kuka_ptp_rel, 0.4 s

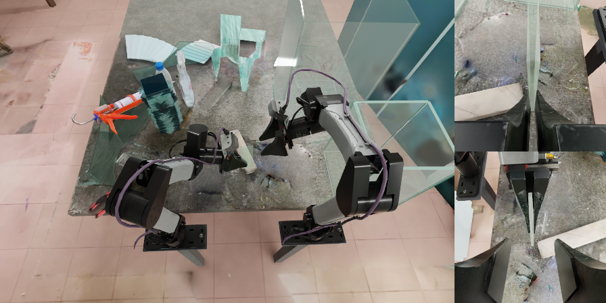R joints 3 83 66 -70 -69 -81, 232 -71 208, -3 93 -36, 99 -1 -11, 53. L joints -21 83 26 26 64 22, 222 -13 109, 3 -98 -22, -99 -5 9, 5. Camera -169 43 868, 50 0 -87, -4 -100 -2

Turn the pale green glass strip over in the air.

R: PTP_REL {A1 1.66, A2 -1.16, A3 -1.87, A4 5.04, A5 -0.06, A6 3.94}
R: GRIP(53.8)
L: PTP_REL {A1 0.08, A2 0.13, A3 0.10, A4 -0.04, A5 0.22, A6 0.17}
L: GRIP(0.0)
